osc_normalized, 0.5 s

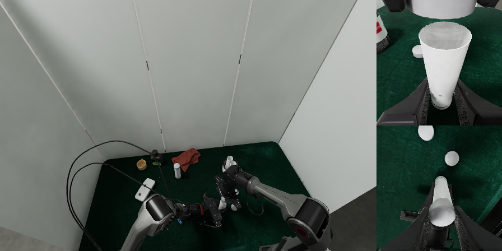R 234 -140 152, 1 0 -100, -90 -43 -1, 34. L 230 -135 47, 24 -87 -43, -96 -27 0, 31. Camera -80 37 975, 70 -4 -71, -8 -100 -3

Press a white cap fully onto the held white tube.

[-0.003, -0.002, -0.002, 0.003, -0.003, -0.008, 1.00, 0.000, 0.000, 0.000, 0.000, 0.000, 0.000, 1.00]
